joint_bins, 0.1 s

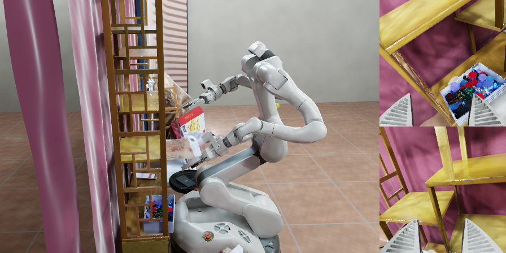R joints -132 -2 35 -171 38 -43 23, 357 -180 594, 86 39 -33, 33 -92 -21, 67. L joints 120 32 -7 -151 5 45 -18, 390 202 393, 74 -24 -63, -54 -78 -33, 88. Camera 539 1724 1172, -10 -93 -34, -99 10 0

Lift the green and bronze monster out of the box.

133 123 135 130 143 124 127 122 120 140 137 132 134 131 126 173
